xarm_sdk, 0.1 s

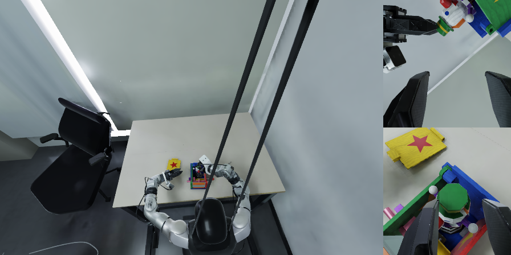R 371 -6 169, 58 48 -66, 64 -77 0, 33. L 356 130 159, 34 -94 -4, 66 27 -70, 48. Camera -77 75 1094, 65 -4 -76, -9 -100 -2
right.set_servo_cartesian([370.6, -6.2, 169.0, 179.7, -48.6, 40.1])
right.set_gripper_position(345)
left.set_servo_cartesian([356.0, 130.5, 158.6, -92.9, 45.2, -161.9])
left.set_gripper_position(492)

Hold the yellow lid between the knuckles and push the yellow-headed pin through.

right.set_servo_cartesian([358.9, -12.1, 186.0, 180.9, -49.0, 39.6])
right.set_gripper_position(341)
left.set_servo_cartesian([356.4, 156.7, 163.2, -71.7, 38.1, -140.8])
left.set_gripper_position(496)
